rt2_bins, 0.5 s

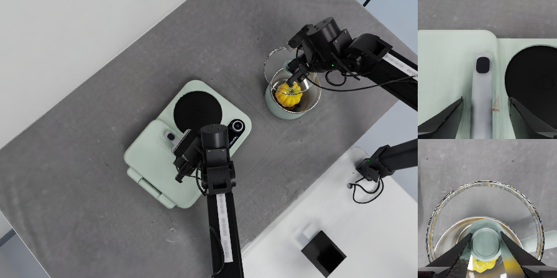R 397 -290 164, 42 2 -91, 4 -100 0, 30. L 427 95 132, 62 12 -78, 19 -98 0, 48. Camera 303 122 909, 12 -12 -99, -66 -75 0

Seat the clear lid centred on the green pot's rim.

0 89 132 126 128 127 132 255 128 129 129 129 128 128 114
